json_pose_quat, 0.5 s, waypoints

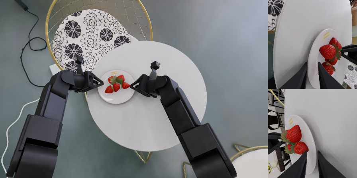R 565 -17 18, 30 68 -67, -11 -67 -73, 20. L 588 128 19, 18 -73 -66, -10 -68 73, 21. Camera 192 30 851, 40 -5 -91, -6 -100 3
{"right": {"position": [0.565, -0.017, 0.018], "rotation": [0.389, -0.907, 0.110, -0.120], "gripper": 0.020}, "left": {"position": [0.588, 0.128, 0.019], "rotation": [0.401, 0.910, -0.011, 0.104], "gripper": 0.021}}

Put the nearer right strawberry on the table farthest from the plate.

{"right": {"position": [0.561, -0.039, 0.075], "rotation": [0.375, -0.914, 0.042, -0.148], "gripper": 0.024}, "left": {"position": [0.589, 0.151, 0.083], "rotation": [0.377, 0.912, -0.067, 0.146], "gripper": 0.024}}
